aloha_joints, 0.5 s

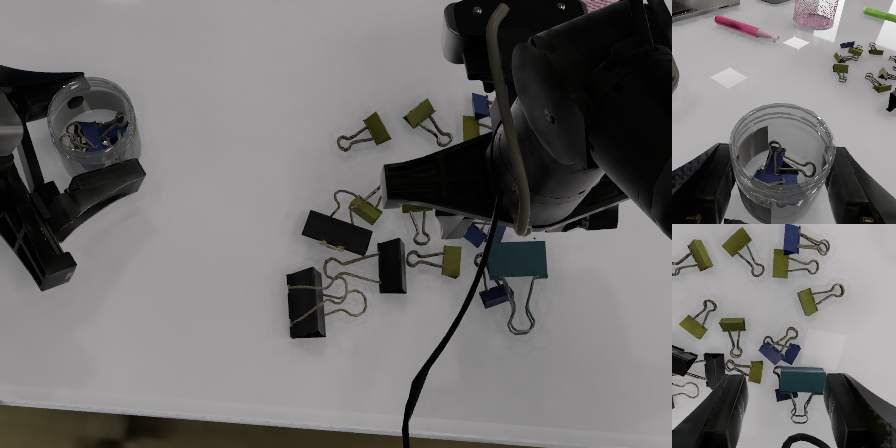R joints 27 103 -70 0 52 24, 307 -123 56, 5 4 -100, 13 -99 -4, 45. L joints -1 121 -40 66 -57 -22, 353 126 28, 50 -76 -41, -83 -56 2, 50. Camera 10 1 853, 34 -3 -94, 5 -100 5
[-0.026, 2.106, -0.700, 1.159, -0.996, -0.390, 0.55, 0.470, 1.794, -1.215, 0.008, 0.909, 0.414, 0.50]

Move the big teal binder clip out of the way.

[-0.026, 2.106, -0.700, 1.159, -0.996, -0.390, 0.49, 0.459, 1.817, -1.196, 0.000, 0.933, 0.413, 0.52]
